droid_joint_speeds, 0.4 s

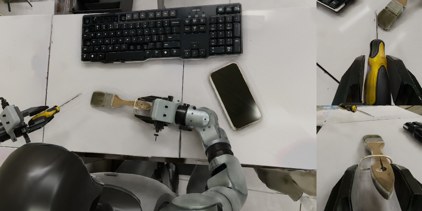R joints -22 -13 32 37 10 -34 53, 189 43 29, 13 98 -15, 99 -14 -5, 37. L joints 14 72 -10 32 -53 -35 -69, 161 290 61, 45 -69 -57, -83 -56 3, 25. Camera 146 -200 848, 6 23 -97, 5 -97 -23

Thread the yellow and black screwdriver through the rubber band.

[0.00, 0.00, 0.00, 0.00, 0.00, 0.00, 0.00, 0.60, -0.24, 0.02, -0.13, -0.08, 0.19, 0.01, -0.11, 0.85]
